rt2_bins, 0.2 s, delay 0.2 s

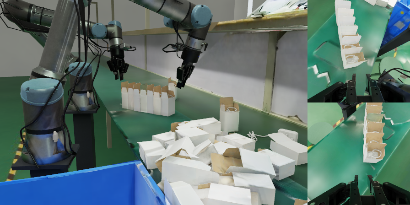R 481 66 164, -24 19 -95, 57 82 2, 26. L 192 356 158, 7 -43 -90, -76 -61 23, 26. Camera 274 -1121 364, 7 97 -23, 100 -7 0

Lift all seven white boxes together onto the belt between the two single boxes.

0 128 129 127 128 128 127 179 128 128 127 127 128 130 178
